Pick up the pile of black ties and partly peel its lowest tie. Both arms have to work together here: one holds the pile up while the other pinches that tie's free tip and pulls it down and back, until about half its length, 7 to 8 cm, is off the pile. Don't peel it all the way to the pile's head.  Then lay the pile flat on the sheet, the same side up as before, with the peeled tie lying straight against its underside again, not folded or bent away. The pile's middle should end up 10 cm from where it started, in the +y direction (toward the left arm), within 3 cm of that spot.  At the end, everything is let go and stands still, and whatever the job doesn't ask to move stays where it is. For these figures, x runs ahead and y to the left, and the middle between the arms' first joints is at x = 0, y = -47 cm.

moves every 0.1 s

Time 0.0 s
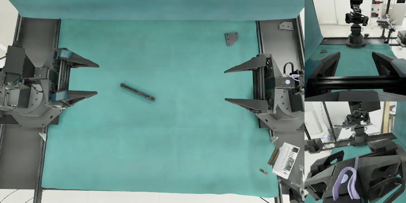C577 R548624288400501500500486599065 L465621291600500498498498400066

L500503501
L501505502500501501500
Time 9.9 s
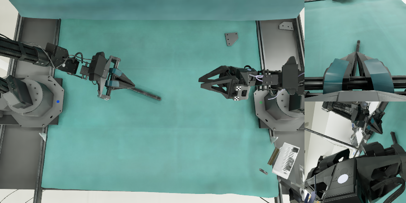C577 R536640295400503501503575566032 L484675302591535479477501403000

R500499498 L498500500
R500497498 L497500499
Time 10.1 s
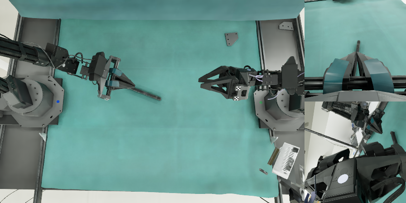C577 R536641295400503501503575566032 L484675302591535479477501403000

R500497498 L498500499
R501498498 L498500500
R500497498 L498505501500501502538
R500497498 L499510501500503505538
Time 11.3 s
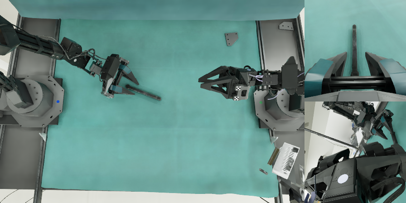C577 R536641295400503501503575566032 L485687302580550467462498407038

R501498498 L503509503
R500498498 L503508502
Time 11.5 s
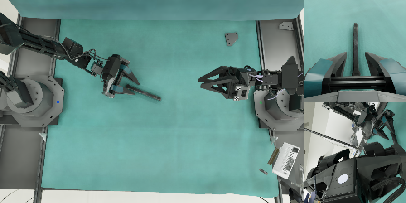C577 R536641295400503501503575566032 L485688303580551467463498407038

R500499498 L503508501
L503506499
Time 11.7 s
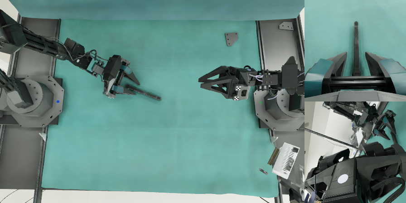C577 R536640295400503501503575566032 L485690303580551468463498407038

R500498498 L503507499
R500498498 L504507499
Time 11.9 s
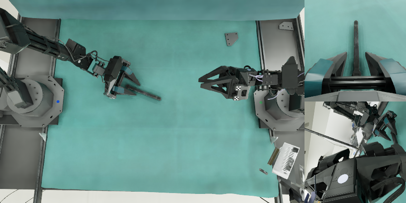C577 R536640295400503501503575566032 L486691303580551468463498407038

R500498498 L503505500
R500498499 L502503500
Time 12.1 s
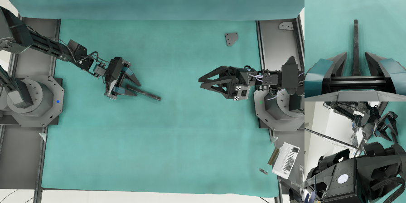C577 R536640295400503501503575566032 L486692303580551468463498407038

hold
R500498498
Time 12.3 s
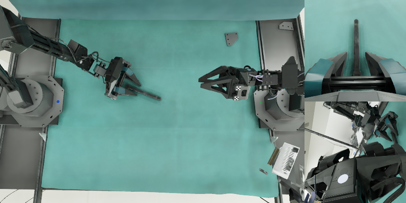C577 R536640295400503501503575566032 L486692303580551468463498407038

R501498498
R500498498
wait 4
R500499498
hold
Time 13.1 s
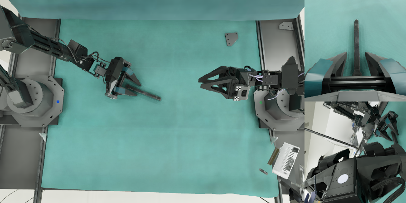C577 R536640295400503501503575566032 L487692303580551468463498407038

hold
hold
R500499500499500501481 L500500500500500500463
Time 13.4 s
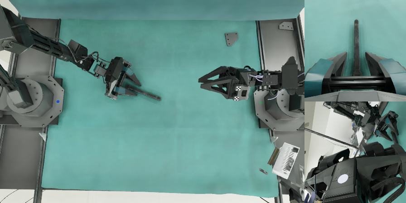C577 R536640295400503501503576565028 L487692303580551468463498407030

R499501500497500500481 L500500500500500500463
R498501501496500500490 L500500500500500500478
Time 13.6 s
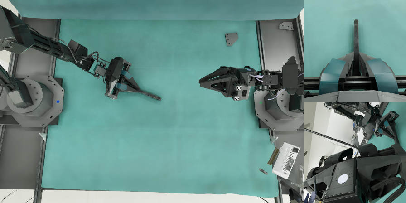C577 R536640295400502501502577564014 L487692303580551468463498407007

R497503502494500500500 L500500500500500500494
R496504502493500500500 L500500500500500500494
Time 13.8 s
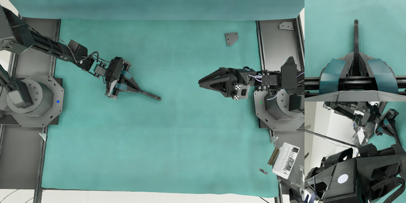C577 R535641295400503500502579561014 L487692303580551468463498407007

R495504503491500500500 L500500500500500500494
R494503504490500500500
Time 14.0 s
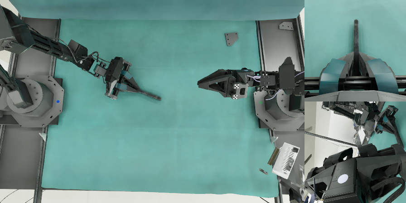C577 R535642295400503500503583556014 L487692303580551468463498407007

R494503506490501501500
R493501507490501502500 L499494500
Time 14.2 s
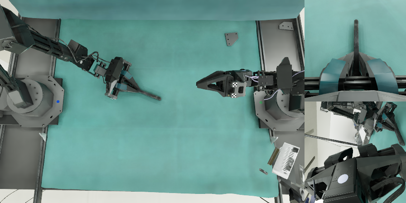C577 R534643295400503499502586550014 L487692303580551468463498407007

R492501507490501502500 L499488500
R492500508489502501500 L499478500500499499494
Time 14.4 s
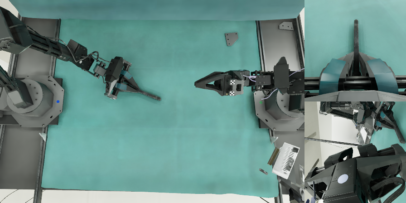C577 R533645295400503499503590544014 L486691303580551467463498407007

R492501507489502501500 L499469500500498497494
R492501507489501501500 L497467499500494494494
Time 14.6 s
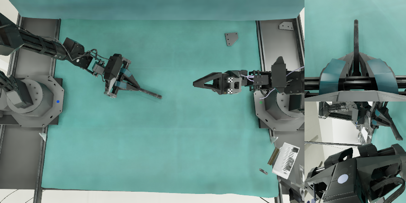C577 R532645296400503500503593537014 L487685303581549469465499406007

R493501507489501502500 L494468497499491492494
R493500508490501502500 L493470495498488489494
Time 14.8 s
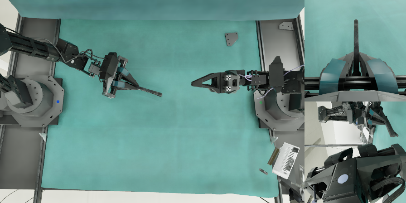C577 R531646296400503499503595530014 L486680302585545473471500404007

R492500507490501502500 L493471495497487487494
R492500507490501502500 L493471495497485487494
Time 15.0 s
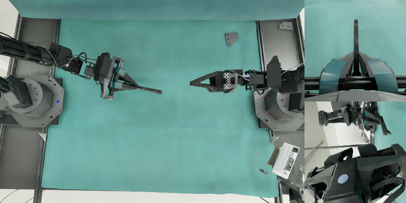C577 R530647297400503499502597524014 L486676302591537480478501402007

R493501507490501501500 L492472496497484487494
R493500507490502501500 L492472497497485487494
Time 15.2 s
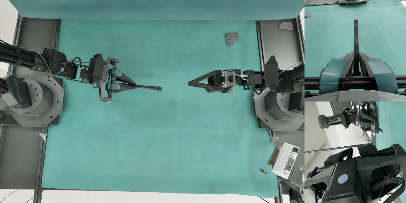C577 R529648297400503499503599517014 L485671301595530488487501401007

R493500508490502501500 L492473498496486488494
R493501507491501502500 L493475499497490491494
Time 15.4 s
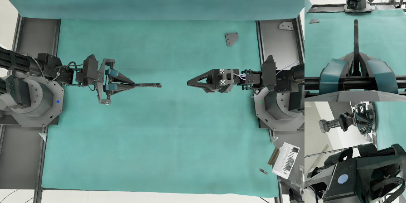C577 R528649298400503500503599510014 L484666300597523495495499400007

R492501506491501502500 L494476499498493494494
R491501507493501502500 L495478500499496497494
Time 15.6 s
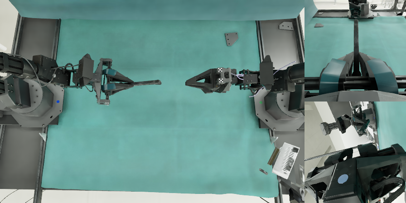C577 R527650298400502500502600505014 L484662300598519498498499400007

R490501506494501501500 L496481499
R492499505497501501500 L496489499
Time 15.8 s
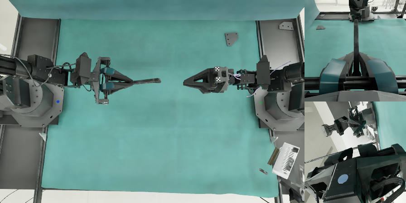C577 R526651299400502500502600501014 L483659300598519499499499400007

R492499505 L498492500
R490499504498501502500 L498492499
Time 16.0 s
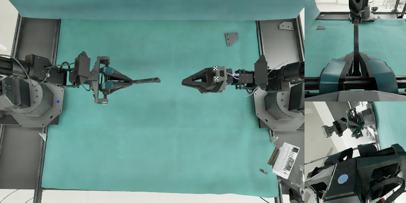C577 R524651299400503500503600500014 L483658300598519499500499400007

R492498503 L499493500
R492499502 L500497500
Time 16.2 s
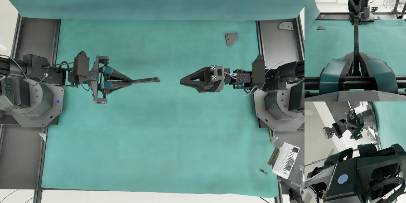C577 R523652300400502501502600499014 L483657300598519499499499400007

R492498501 L500500500
R492498500 L500501500
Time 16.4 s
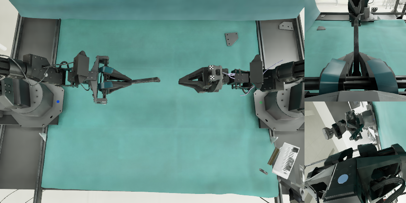C577 R522652300400502501502600498014 L483657300598519499499498400007

R491497500 L500504500
R491498501 L500507500
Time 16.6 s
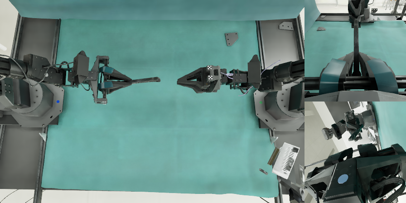C577 R521653300400502501502600498014 L483657300598518499499498400007

R492498501 L500506500
R493498500 L499505500
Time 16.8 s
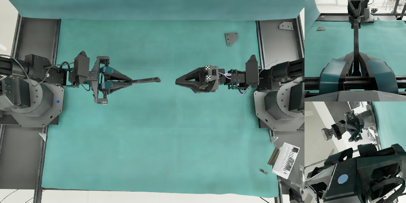C577 R520653300400502501502600498014 L483657300598518499499498400007

R496497500 L499504500
R497496500 L499504500
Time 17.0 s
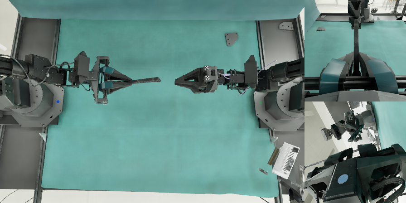C577 R519653300400502501502600498014 L483657300598518499499498400007

R498495500 L499504500
R498495501 L499504500
R498495500 L499504499
R498495501 L499504500
R499495501 L499504500
R499495501 L499503499
R499495501 L499503499
R499495501 L499504499
R498495500 L499503499
R499495501 L499503500
R499495501 L499504500
R494496501 L499503499
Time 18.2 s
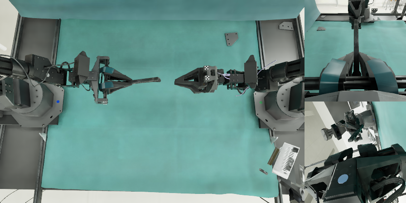C577 R519653300400502501502600498014 L483657300598518499500498400007

R489496501 L499503499
R486497500 L499503500
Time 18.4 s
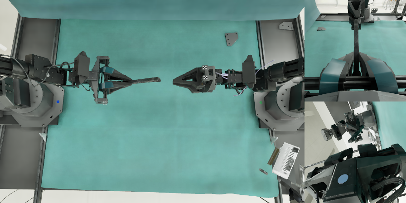C577 R517653300400502501502600498014 L483657300598518499500498400007

R486497500 L499504500
R488497500 L499504500
